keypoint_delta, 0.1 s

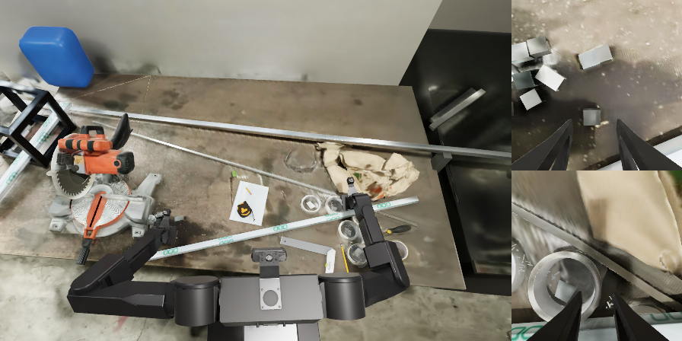R 417 1315 622, -5 90 43, 99 0 13, 31. L -387 1331 480, 9 90 43, 99 -2 -17, 44. Camera 1385, 0 86 52, 100 1 0

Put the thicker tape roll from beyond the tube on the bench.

R501498501506500501497500501 L494503498499502495499501496
